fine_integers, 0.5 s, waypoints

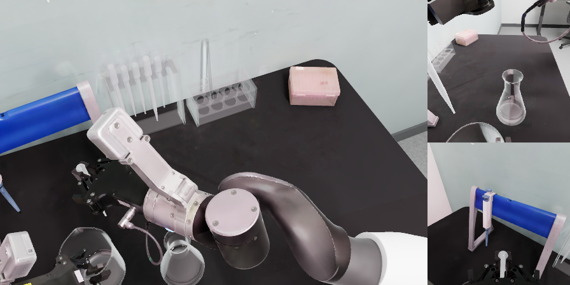R 516 155 296, 71 65 -29, 67 -74 -1, 7. L 430 185 128, 21 -83 -51, -97 -24 -1, 7. Camera 183 73 796, 53 -18 -83, -32 -95 0
51635,15485,29638,-20726,-7908,-15382,700,42976,18469,12810,18122,-14247,10375,736

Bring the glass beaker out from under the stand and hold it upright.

47837,19594,26750,-20009,-8732,-14223,0,42030,18598,11006,17743,-14510,10079,0
